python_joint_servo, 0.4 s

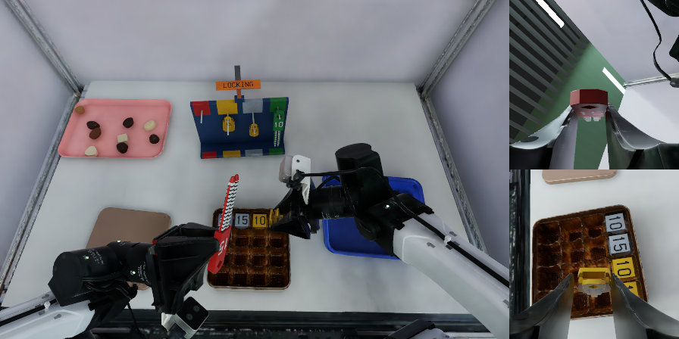R joints 23 76 45 -10 -55 -27, 241 -63 171, 7 92 -39, 98 -13 -14, 31. L joints -46 67 17 81 49 107, 130 26 356, -15 -92 35, 63 -37 -69, 26. Camera 27 -23 737, 49 1 -87, 1 -100 0
right.servo_j([0.409, 1.333, 0.788, -0.175, -0.955, -0.465])
right.gripper.move(0.031)
left.servo_j([-0.798, 1.163, 0.305, 1.408, 0.864, 1.869])
left.gripper.move(0.026)

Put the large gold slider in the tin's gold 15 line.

right.servo_j([0.408, 1.407, 0.668, -0.042, -0.983, -0.623])
right.gripper.move(0.019)
left.gripper.move(0.000)
